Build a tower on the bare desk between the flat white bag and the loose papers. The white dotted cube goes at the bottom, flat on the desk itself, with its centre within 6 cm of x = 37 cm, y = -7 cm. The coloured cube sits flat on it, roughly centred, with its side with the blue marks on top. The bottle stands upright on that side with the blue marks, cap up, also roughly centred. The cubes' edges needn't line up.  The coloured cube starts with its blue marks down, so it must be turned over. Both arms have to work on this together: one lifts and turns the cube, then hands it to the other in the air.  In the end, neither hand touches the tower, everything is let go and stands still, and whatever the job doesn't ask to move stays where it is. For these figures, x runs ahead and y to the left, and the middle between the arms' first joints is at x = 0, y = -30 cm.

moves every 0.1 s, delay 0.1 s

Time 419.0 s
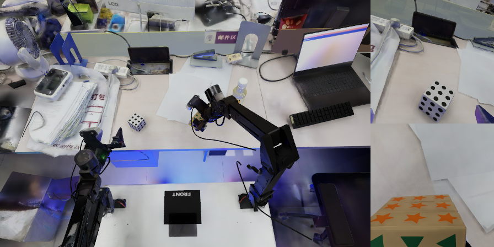C561 R511716369449584521555513582057 L425697350516522596594466492088

R472456505516488530490 L533488509488518475500
R470458505516488531490 L533487509488518475500
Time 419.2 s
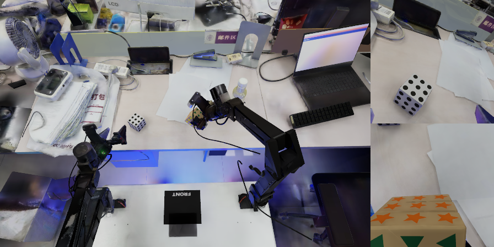C561 R506710369434571522547517587057 L430696351530527592586450487088

R469458504516488531490 L533486509488518475500
R468459504517489531490 L533485509489518475500
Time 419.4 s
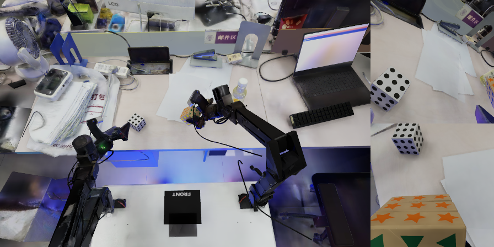C561 R501704369420556522537518591057 L436695353544529585575436483088

R467459505517489532490 L532484509489518475500
R467462505517489532490 L532483508489518475500
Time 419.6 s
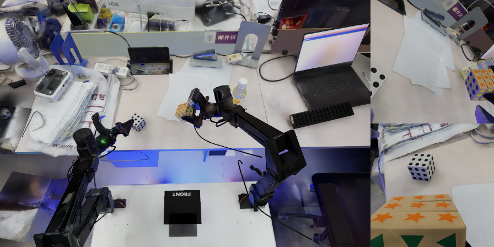C561 R495698370409537520528517595057 L441694356556528578562424482088

R467462503517489532490 L533482508489518475500
R471463502516491529490 L532483508488518475500
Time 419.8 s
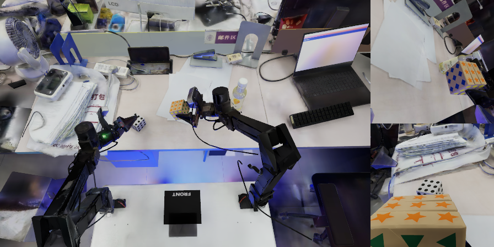C561 R489694371403518515518515597057 L447692358568524569547414483088

R475464501514492526490 L532483508488518475500
R483470501511495520490 L531482507488518475500
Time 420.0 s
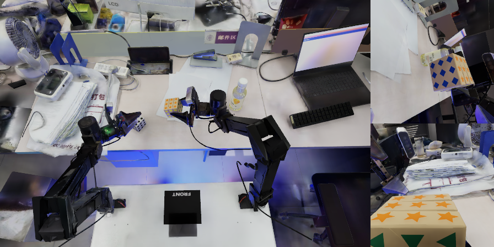C561 R483690371400500509509510599057 L453690360578518559531406487088

R490475501509498515490 L530482507489518476500
R496481502506500509490 L526482506491516478500
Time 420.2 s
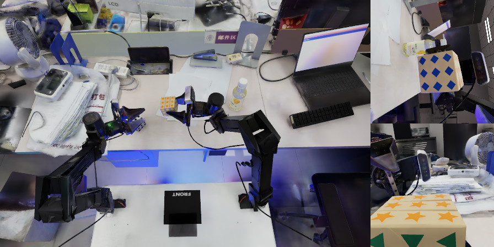C561 R480687370401489504504506600057 L458689362586510550515401493088

R499486503504502505490 L522483505492514481500
R501490504502503503490 L516485503495510486500
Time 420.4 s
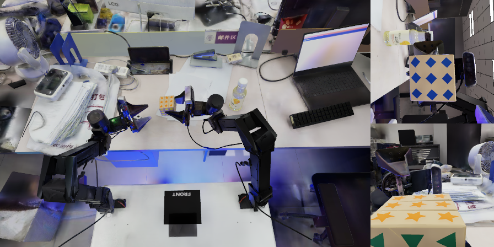C561 R479685370401485502502504600057 L463687364591501541501400499088

R501492503502503502490 L511488501497507490500
R501492503502503502490 L505492499499504495500
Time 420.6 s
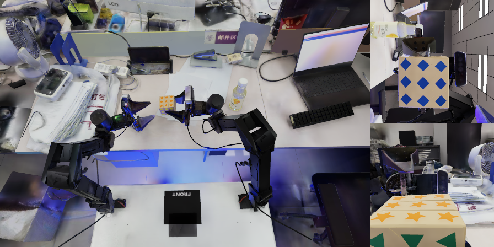C561 R479685370401485502502504600057 L466685365593494536493400503088

R501492504502503502490 L502495499
R500492503502503502490 L501497500
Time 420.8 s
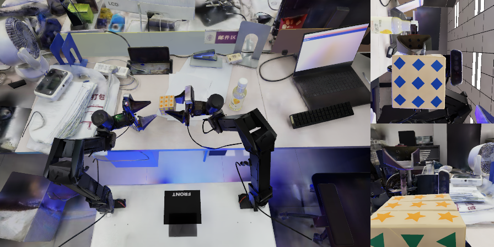C561 R479685370401485503502504600057 L466684364594492534490401504088

R500493502 L501498500
R500495501 L500498500
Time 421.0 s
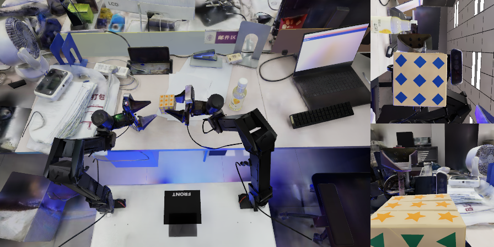C561 R479684370401484504504504600057 L466684364594492534490401504088

R501498501 L500498500
hold
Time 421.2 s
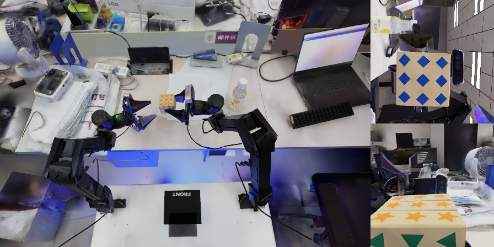C561 R479683371401484505504503600057 L467684364594492534490401504088

hold
hold
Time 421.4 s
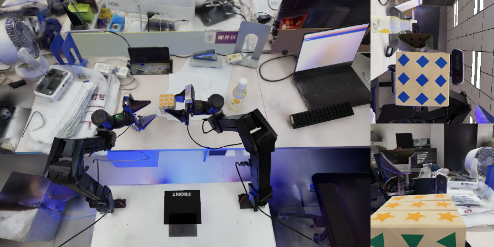C561 R479683371401483505504503600057 L467684364594492533490401503088

hold
L512500505
L524500510501498501500
L533501514
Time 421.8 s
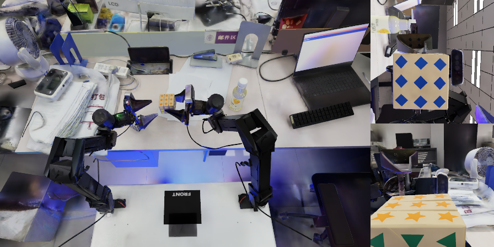C561 R479683371401483505504503600057 L469683365594491533490401502088

L534501516500497501500
L526501514
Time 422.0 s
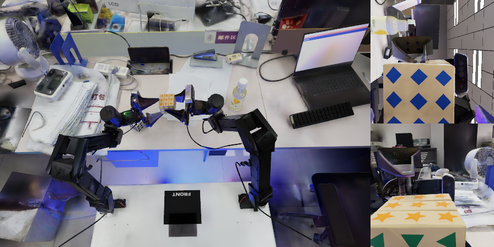C561 R479683371402483505504503600057 L476683367594492533490400502088

L518501510
L508502506499498501460
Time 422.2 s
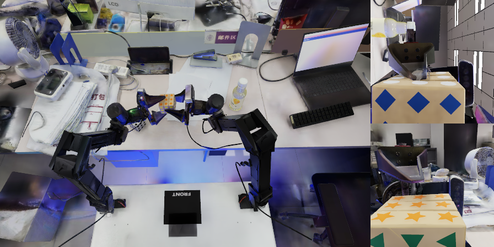C561 R479683371402483505504503600057 L481683370594492534491400502088

L503502503499499501460
L500502502500499500460
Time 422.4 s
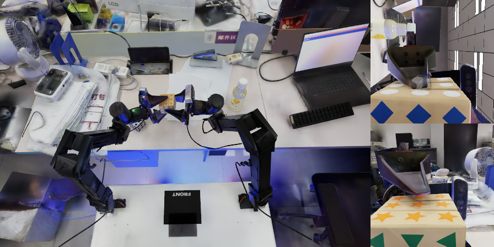C561 R479683371402483505504503600057 L482683370594492534491400503067

L500501501500499500460
L500501501500499500460
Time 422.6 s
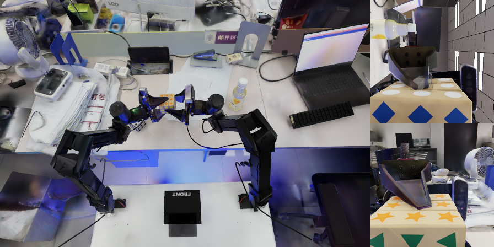C561 R479683371401483505504503600057 L482683370594492534491400503057

L500501501500499500460
hold
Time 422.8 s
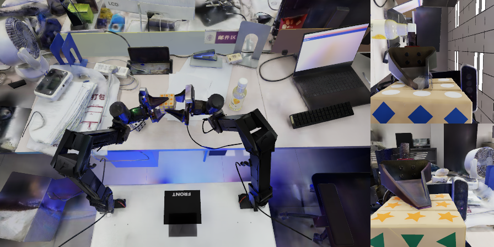C561 R479683371401483505504503600057 L482683371594492534491400502057

hold
hold
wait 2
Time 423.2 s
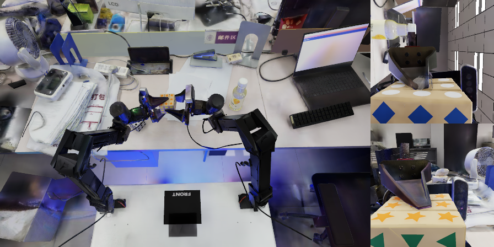C561 R479683371401483505504503600057 L482683371594492534491400502057

R499500500500500500531
R500500500500500500531
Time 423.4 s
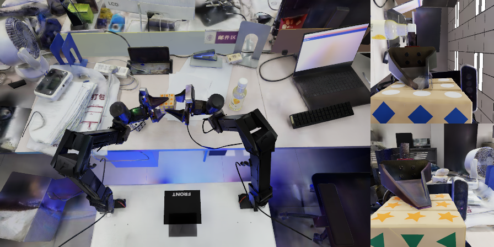C561 R479683371401483505504503600058 L482683371594492535491400502057

R500500500500500500527
R499503499499499499508 L500498498
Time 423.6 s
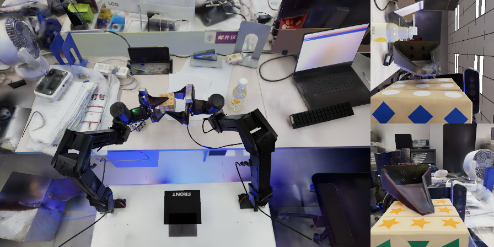C561 R479682371402483505505502600083 L482684371593493536491400503057

R499503499 L501498498
R499503499 L501498498
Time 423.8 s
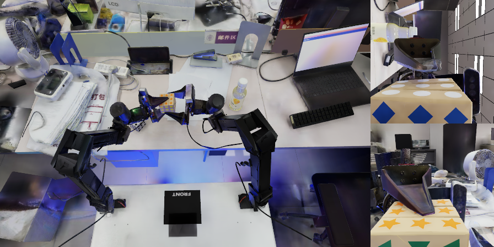C561 R479682371402483505505502600087 L482684371593493536491400503057

R499502499 L500498498
R511502498499501499500 L489498500501501502490
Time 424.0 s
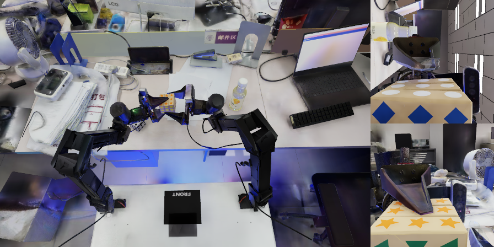C561 R479683371402483505505502600087 L482684371593493536491400503057

R522503498499503499500 L477498501501501504490
R541507499499510498500 L465502504503501513490
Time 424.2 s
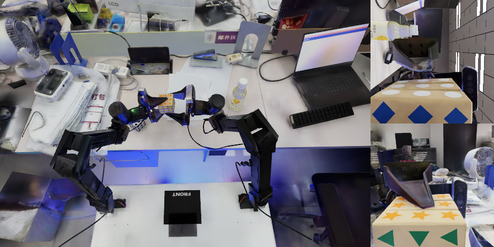C561 R481683370401484506505503600087 L480684371593494535492400503057

R554510500498516497500 L459507504504503522490
R560513502498521497500 L462513504504504529490
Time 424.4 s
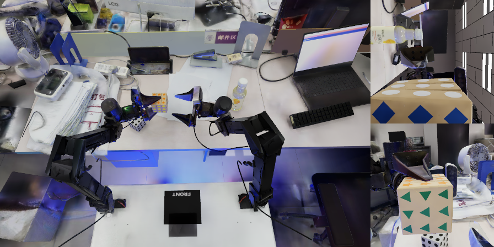C561 R490685370402486513512505599087 L472683372594501535501400500057

R560516504498524496500 L468519501503505532490
R558519504497525495500 L473523498502506533490
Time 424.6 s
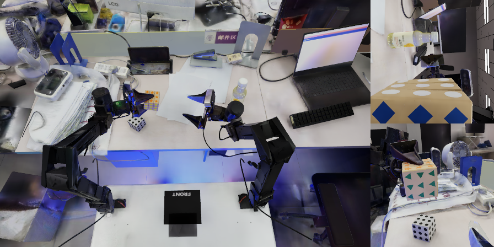C561 R501687370404488527526507596087 L465684375592517534519402496057

R558519504497526495500 L474523497503506534490
R557521504496526495500 L475524498503505534490
